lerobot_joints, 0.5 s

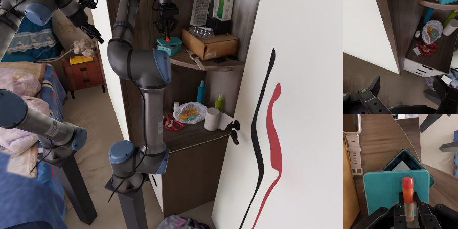R joints -73 -104 -42 -124 90 154, 549 -196 538, 0 -1 -100, -67 75 -1, 17. L joints -85 -57 -88 -98 77 24, 309 57 563, 46 -19 -87, -39 -92 0, 88. Camera -525 -695 957, 72 31 -62, 40 -92 0
{"right_j1.pos": -73.1, "right_j2.pos": -104.3, "right_j3.pos": -41.7, "right_j4.pos": -123.9, "right_j5.pos": 89.7, "right_j6.pos": 154.2, "right_grip.pos": 19, "left_j1.pos": -85.4, "left_j2.pos": -56.6, "left_j3.pos": -88.4, "left_j4.pos": -97.9, "left_j5.pos": 76.9, "left_j6.pos": 23.7, "left_grip.pos": 100}

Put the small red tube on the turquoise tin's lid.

{"right_j1.pos": -73.1, "right_j2.pos": -104.1, "right_j3.pos": -42.3, "right_j4.pos": -123.5, "right_j5.pos": 89.7, "right_j6.pos": 154.1, "right_grip.pos": 34, "left_j1.pos": -85.4, "left_j2.pos": -56.6, "left_j3.pos": -88.4, "left_j4.pos": -97.9, "left_j5.pos": 76.9, "left_j6.pos": 23.7, "left_grip.pos": 100}
